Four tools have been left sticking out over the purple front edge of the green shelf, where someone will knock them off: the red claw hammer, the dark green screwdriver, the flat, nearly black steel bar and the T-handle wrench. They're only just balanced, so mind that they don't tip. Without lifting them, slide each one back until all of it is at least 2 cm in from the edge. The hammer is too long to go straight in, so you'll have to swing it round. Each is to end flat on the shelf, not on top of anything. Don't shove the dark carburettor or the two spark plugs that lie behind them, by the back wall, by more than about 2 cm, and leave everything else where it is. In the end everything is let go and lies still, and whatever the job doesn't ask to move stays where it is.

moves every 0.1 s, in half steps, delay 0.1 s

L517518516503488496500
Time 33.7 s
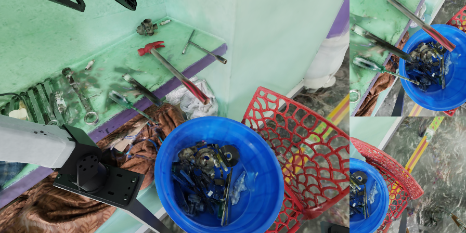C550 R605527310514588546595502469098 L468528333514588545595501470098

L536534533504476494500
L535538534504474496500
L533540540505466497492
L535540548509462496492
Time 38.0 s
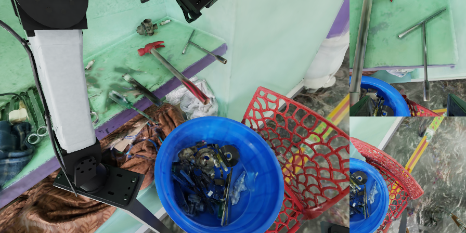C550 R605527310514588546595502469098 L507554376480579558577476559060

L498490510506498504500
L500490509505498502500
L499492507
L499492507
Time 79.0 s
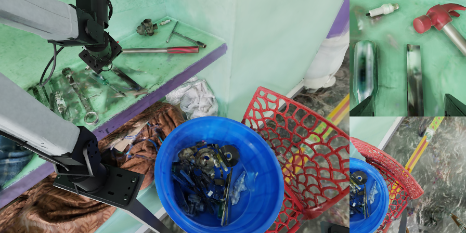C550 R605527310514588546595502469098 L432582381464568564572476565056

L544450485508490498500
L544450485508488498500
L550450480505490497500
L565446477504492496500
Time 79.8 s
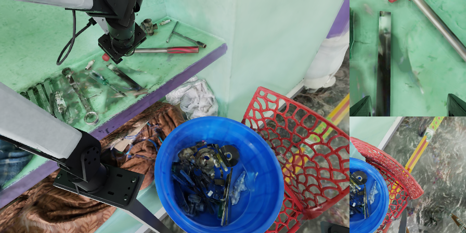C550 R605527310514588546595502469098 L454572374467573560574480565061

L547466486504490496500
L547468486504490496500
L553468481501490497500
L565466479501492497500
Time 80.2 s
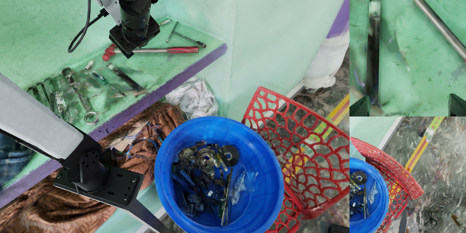C550 R605527310514588546595502469098 L466567370469576556575483564062

L549470487503492496500
L539472488505490497507
L531474487504492498507
L534476488504494498500
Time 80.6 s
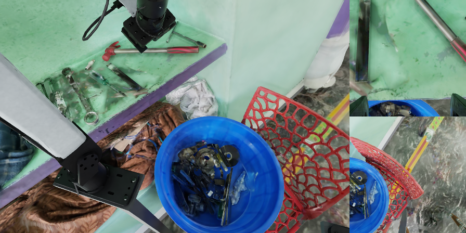C550 R605527310514588546595502469098 L474564367470578555574483565067

L527480491504494498500
L521482492504494500500
L516486492503494501500
L514486493503494501500
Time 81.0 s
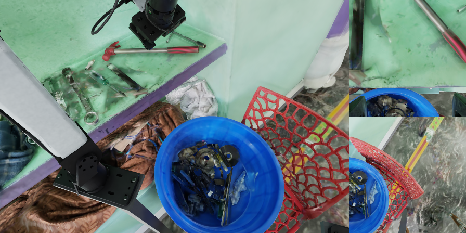C550 R605527310514588546595502469098 L480562366471579554574483565069

L513486494503494501500
L512488492
L512488492
L506490495
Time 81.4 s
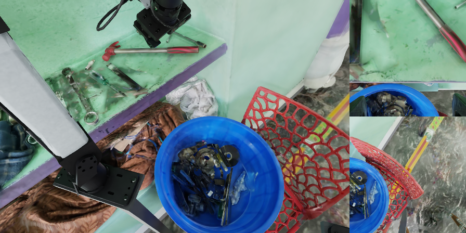C550 R605527310514588546595502469098 L482561365471579553574484565069

L501490497
L496492497
L496492497
L495492498
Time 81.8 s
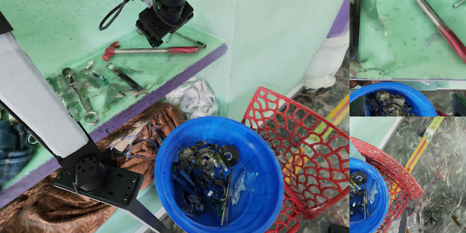C550 R605527310514588546595502469098 L484561365471579553573483566069

L495492498
L495492498
L495492498
L495492498
L497494499
L497494499
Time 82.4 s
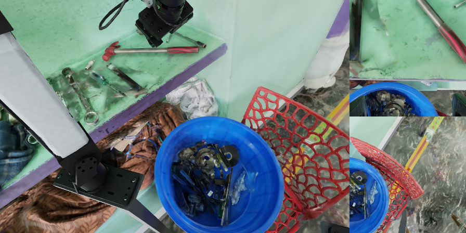C550 R605527310514588546595502469098 L483561364470579553573483566069

L498496501
hold
hold
hold
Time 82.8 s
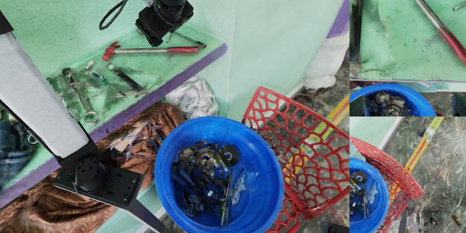C550 R605527310514588546595502469098 L483560364469579554573483567069

hold
hold
hold
hold
hold
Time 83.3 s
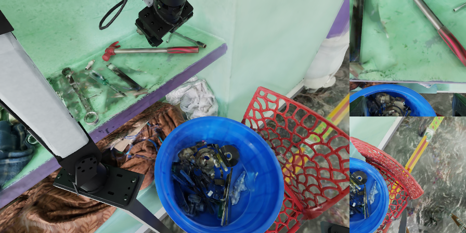C550 R605527310514588546595502469098 L483560364469578554573483567069

hold
hold
hold
hold
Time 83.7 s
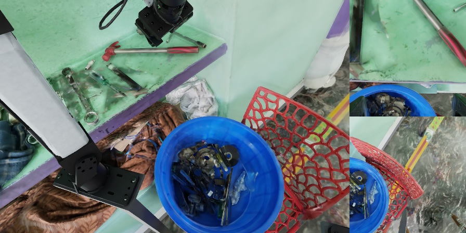C550 R605527310514588546595502469098 L483560364469578554573483567069

hold
hold
hold
hold
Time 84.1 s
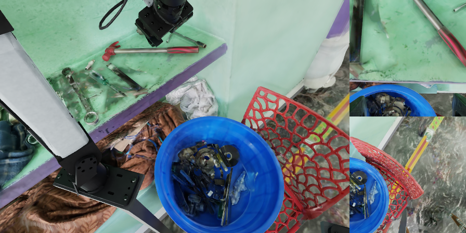C550 R605527310514588546595502469098 L483560364469578554573483567069

done
